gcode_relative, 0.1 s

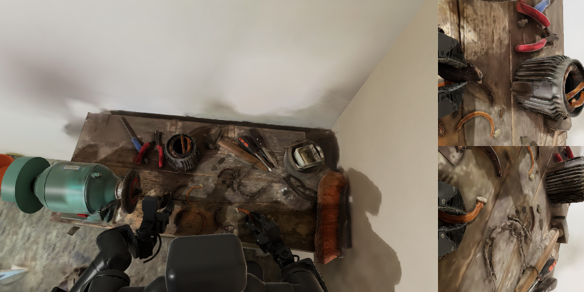R 281 -163 11, 73 37 -57, 44 -90 -1, 12. L 345 173 47, 71 -11 -69, -16 -99 -1, 22. Camera 62 -35 1154, 42 -1 -91, -3 -100 0

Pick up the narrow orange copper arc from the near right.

T1 G91 G1 X0.3 Y0.3 Z0.3 A0.0 B-0.3 C0.1 S0.0
T2 G91 G1 X0.2 Y2.8 Z-11.9 A0.5 B-0.1 C1.2 S0.0
